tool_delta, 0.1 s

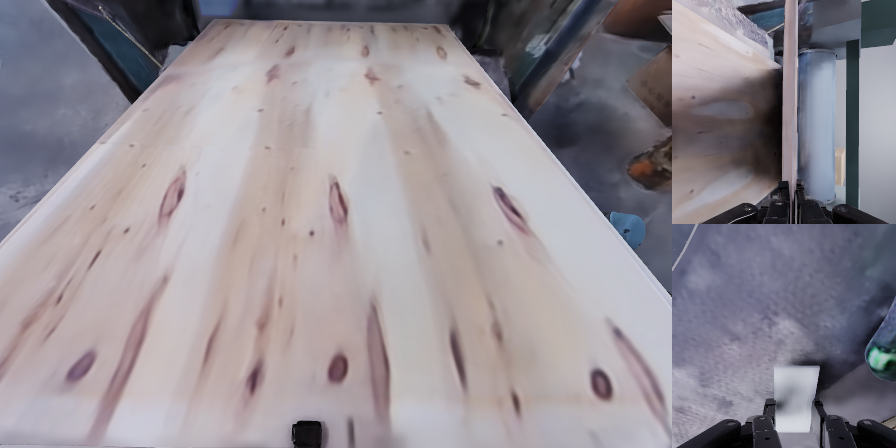R 507 838 326, -35 83 43, -77 0 -64, 32. L -20 304 -87, 1 38 93, 1 -93 38, 6. Camera 866, 1 94 34, 100 -1 0

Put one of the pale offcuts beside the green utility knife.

R505500508500499500516 L500500500500500500494
